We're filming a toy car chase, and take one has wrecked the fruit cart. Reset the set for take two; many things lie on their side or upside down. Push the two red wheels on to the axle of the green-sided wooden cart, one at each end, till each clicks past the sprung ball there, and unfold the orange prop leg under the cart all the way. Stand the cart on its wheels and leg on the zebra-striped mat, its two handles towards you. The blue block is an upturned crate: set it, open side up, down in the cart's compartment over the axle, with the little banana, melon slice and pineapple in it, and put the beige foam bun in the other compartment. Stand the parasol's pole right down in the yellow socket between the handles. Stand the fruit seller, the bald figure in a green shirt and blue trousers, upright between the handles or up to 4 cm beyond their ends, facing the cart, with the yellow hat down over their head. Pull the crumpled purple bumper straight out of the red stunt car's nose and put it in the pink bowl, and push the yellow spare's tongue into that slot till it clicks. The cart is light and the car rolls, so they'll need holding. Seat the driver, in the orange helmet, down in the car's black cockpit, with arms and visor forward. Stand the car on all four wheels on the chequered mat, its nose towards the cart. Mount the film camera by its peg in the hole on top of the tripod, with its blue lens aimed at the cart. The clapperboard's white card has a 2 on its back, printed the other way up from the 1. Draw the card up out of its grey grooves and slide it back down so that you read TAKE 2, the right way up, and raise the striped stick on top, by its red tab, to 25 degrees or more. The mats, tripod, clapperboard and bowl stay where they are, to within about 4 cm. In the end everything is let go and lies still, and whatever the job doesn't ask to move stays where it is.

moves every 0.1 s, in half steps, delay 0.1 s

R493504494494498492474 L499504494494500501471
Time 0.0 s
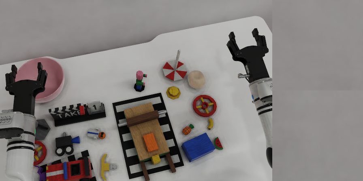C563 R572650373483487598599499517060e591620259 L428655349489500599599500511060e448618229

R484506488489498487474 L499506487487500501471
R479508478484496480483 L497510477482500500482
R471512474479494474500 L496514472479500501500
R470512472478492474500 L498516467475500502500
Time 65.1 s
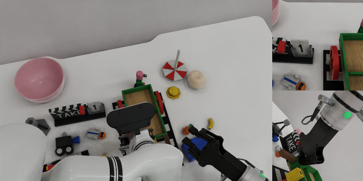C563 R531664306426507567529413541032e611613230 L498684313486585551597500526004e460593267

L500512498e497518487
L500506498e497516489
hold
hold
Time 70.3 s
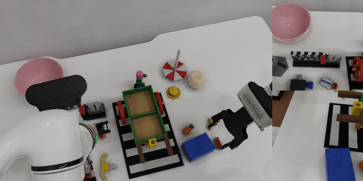C563 R556686311454586480458499591059e614591285 L474656306496591542597494522012e426573261

R483512496
R467524490499502498500
R463532485
R468530486
R476526488
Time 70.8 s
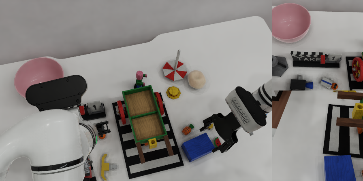C563 R549690310454587480459500591059e611593286 L474656306496591542597494522012e426573261

R483524492
R489522495
R493520496
R495518497
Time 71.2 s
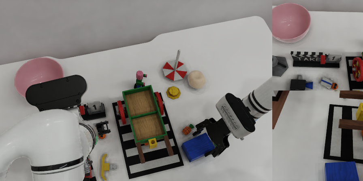C563 R546694308454586480459500591059e608596286 L474656306496591542597494522012e426573261

R497512497
R499512498
R499514498
R497516495
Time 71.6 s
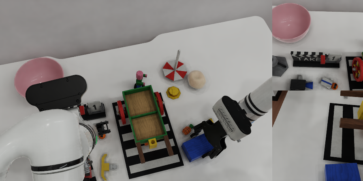C563 R545697308454586480459500591059e606598286 L474656306496591542597494522012e426573261

R497512497
R500506498
hold
R502502499
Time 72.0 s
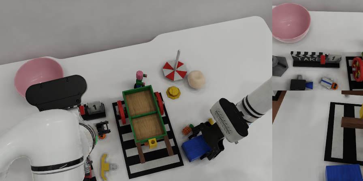C563 R544698307454586480459500591059e605599285 L474656306496591542597494522012e426573261

R502502499
R504502499
R504502501
hold
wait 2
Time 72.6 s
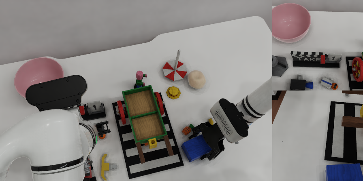C563 R544699307454587480459500591059e605599285 L474656306496591542597494522012e426573261

hold
R500500500500500500460
R500500500500500500460
R500500500500500500460
R500500500500500500460
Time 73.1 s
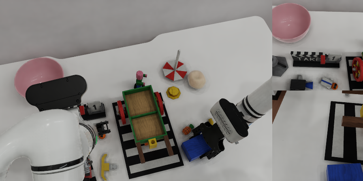C563 R544699307454587480459500591051e605599285 L474656306496591542597494522012e426573261

R500500500500500500460
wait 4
R500476500 L515494499499502498500
R500452500 L529486499497504495500
R496436499509492506490 L545478501494508490500
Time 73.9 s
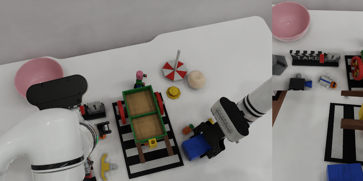C563 R544695307454587480459500591051e607597285 L475655305497591541597493522012e426573261

R492434498516486510490 L554474499493508488500
R487442501524484512490 L562466501493508486500
R485454503528482513490 L566464498491510485500
R490472498517488508490 L545476501494506490500
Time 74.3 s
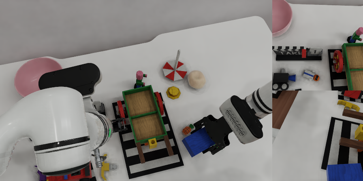C563 R542684307451586486451486586052e616592283 L486650305507593535598486517012e429570264

R490472500518490509490 L545476501494506490500
R485464503526484511490 L559470496491510485500
R490472500517488508490 L546474499495508488500
R489470502518490509490 L539474499493508488500
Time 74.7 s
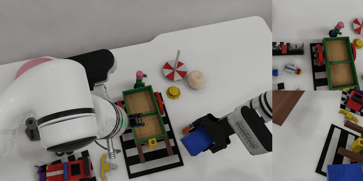C563 R540678307447584493444471577052e622589279 L496644304516594530597479513012e431568266

R485462501526486511490 L548466497490512483500
R482456498531482510490 L547458503488510481500
R484456500533482510490 L537460501488510481500
R484454500533482508490 L526460502488510481500
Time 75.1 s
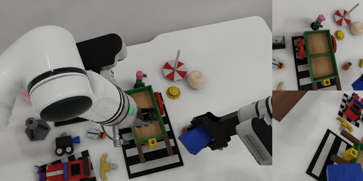C563 R537670307441581504438451561052e627587274 L505637303531593519594468505012e431566266

R484456498534482506490 L518462500487510478500
R482454500534482506490 L505464503487510478500
R484456498534484506490 L495466503488510481500
R484454500534484506490 L483468502488508481500
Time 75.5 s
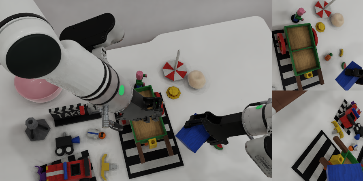C563 R535663307437577514434438542052e631585269 L507630303544589509590456500012e429566265

R482454498534484504490 L477470503486508480500
R484456500534484504490 L466472504486508480500
R482456498534484504490 L462472505488508481500
R484460498534486506490 L464476504490506483500
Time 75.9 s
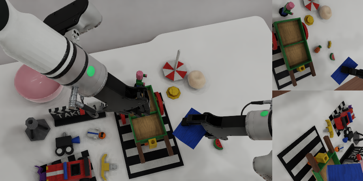C563 R532654307433570525431429517052e634584264 L502623303556583498583444497012e427568263

R482464498533484510490 L468478503489504485500
R484472496530484513490 L477484503492504490500
R488478497529484515490 L485488503494504492500
R490482500527486515490 L496492501497502495500
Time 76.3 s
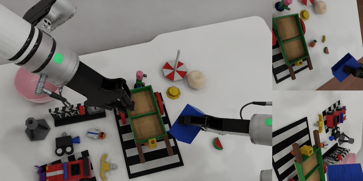C563 R528647306424556532438423487052e636582260 L496619303564576490577436497012e427568263

R490482500527486515490
R488480499529486515490
R490482500532488514490
R488480499534488514490
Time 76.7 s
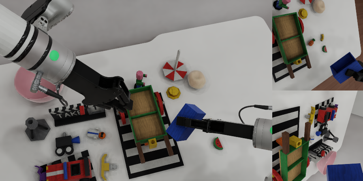C563 R526643307415540535448422464052e636578264 L496619303564576489576435498012e427567263

R486480499531490516490
R486480499533490516490
R486480499533492516490
R486480499534494514490
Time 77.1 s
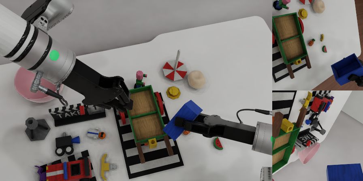C563 R523639306410524536459428444051e635582264 L496619303564576490576435498012e427567263

R486480499534494514490
R488480499533496516490
R487482501533498516490e477552478
R488480499533500516490e473554475
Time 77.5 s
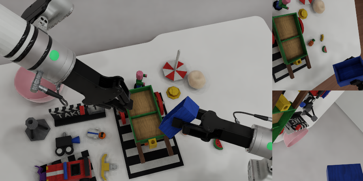C563 R521635306407506536468441426051e631591263 L496619303564576490576435498012e427567263

R489478503534500514490
R489478503534502514490
R489480503530502513490
R491486502520502511490
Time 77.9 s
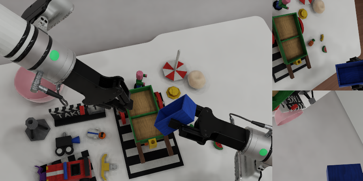C563 R518631306407488535473457414051e625600260 L496619303564576490576435498012e427567263

R493486502518502511490
R491484502522504512490
R491486502518504509490
R493488502515502508490
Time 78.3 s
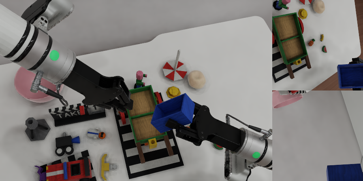C563 R517629306409476534474470408051e619606259 L496619303564576490576435498012e427567263

R495488503515502508490
R496492501509502506490
R498494501
R500496502
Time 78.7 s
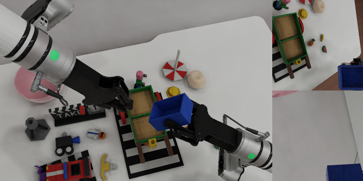C563 R516628305410471533474475407051e616609259 L496619303564576490576435498012e427568263

R500496502
R500496502
R500496502
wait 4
L514514503
L529530507
L536540505
L532538504
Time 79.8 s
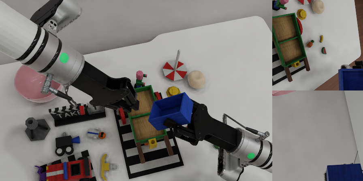C563 R516627306410470533474475407051e615609259 L500623304565576490576435498012e429570264

L526530504
L520526501
L516522500
L513518497
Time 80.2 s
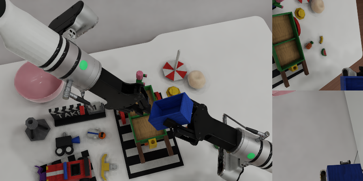C563 R516627306410470533474475407051e615609259 L505628305565576490576435498012e432573265

L509516498
L505510497
L505512497
L506514499
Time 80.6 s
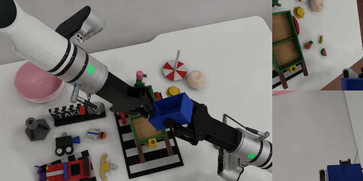C563 R516627306410470533474475407051e615609259 L507630305565575490576435498012e432575265

L507514498
L507512498
L502508499
L498504500
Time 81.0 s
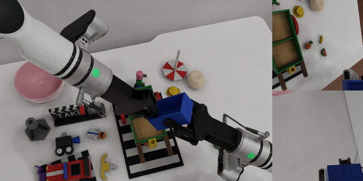C563 R516627306410470533474475407051e615609259 L509632304565575490576435498012e433576265

L496504499
L498504500
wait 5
L500500500500502500488
L500500500500502500488
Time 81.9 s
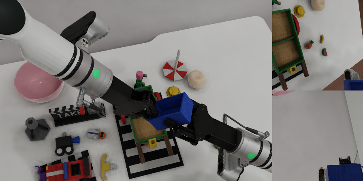C563 R516627306410470533474475407051e615609259 L508633304564576490576435497008e433576265

hold
hold
hold
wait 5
R500500500500500498514
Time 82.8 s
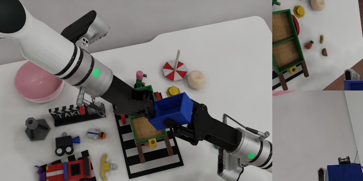C563 R516627306410470533474475407051e615609259 L508633304564576489576435497002e433576266

R500500500500500498509
R502500500500500500508
R501504502 L499498504
L499498504
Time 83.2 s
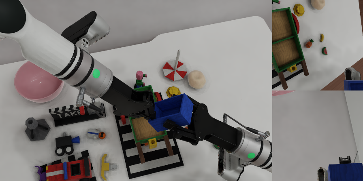C563 R516627306410471533474475407059e616609259 L508633304564576488576435497002e434576266

L499500504
L499500504
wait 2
R521506491
R543514484
R554518480
